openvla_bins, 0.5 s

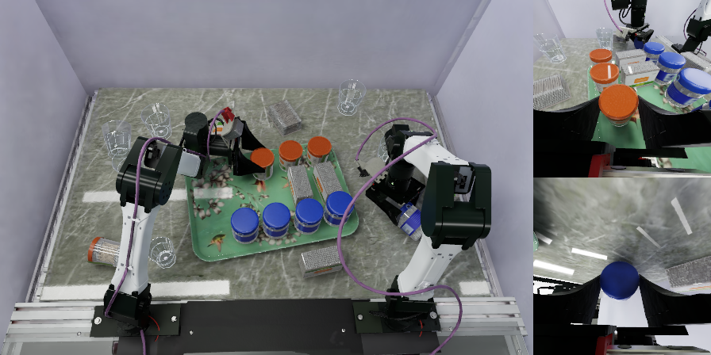R 363 93 1031, 9 61 79, 74 -57 36, 70. L -11 -53 1061, 99 12 -4, -12 82 -56, 66. Camera 962, 2 -51 -86

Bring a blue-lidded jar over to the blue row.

128 128 128 128 128 128 85 128 128 128 128 128 128 74
